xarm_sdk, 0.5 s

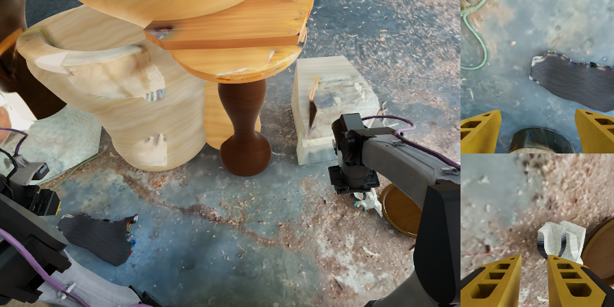R 324 -238 62, 11 -22 -97, 3 -97 23, 22. L 216 544 143, 5 7 -100, 6 -100 -7, 70. Camera -4 13 712, 56 9 -82, 5 -100 -8
right.set_servo_cartesian([323.9, -238.0, 62.1, 166.7, -5.9, 2.9])
right.set_gripper_position(199)
left.set_servo_cartesian([215.9, 543.7, 142.9, -176.1, -3.1, 3.2])
left.set_gripper_position(638)

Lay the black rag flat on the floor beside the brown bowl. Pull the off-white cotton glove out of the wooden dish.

right.set_servo_cartesian([322.6, -233.6, 87.4, 170.1, -7.5, 3.6])
right.set_gripper_position(203)
left.set_servo_cartesian([219.2, 547.7, 170.7, -174.1, -4.7, 3.0])
left.set_gripper_position(640)
